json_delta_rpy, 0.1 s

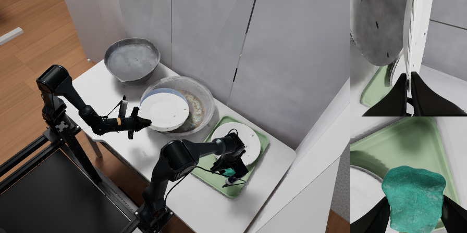R 315 -412 115, 5 0 -100, -96 28 -5, 57. L 243 -34 157, 81 -46 -37, 44 6 90, 5. Camera -173 -561 1198, 42 37 -83, 66 -75 0

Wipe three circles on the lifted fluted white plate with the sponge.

{"right": {"position": {"x": -0.5, "y": 5.4, "z": 4.4}, "rotation": {"roll": 0.0, "pitch": -0.5, "yaw": 1.2}, "grip": 0.40}, "left": {"position": {"x": -1.1, "y": -0.3, "z": 1.3}, "rotation": {"roll": 0.2, "pitch": -0.3, "yaw": -0.4}, "grip": 0.00}}
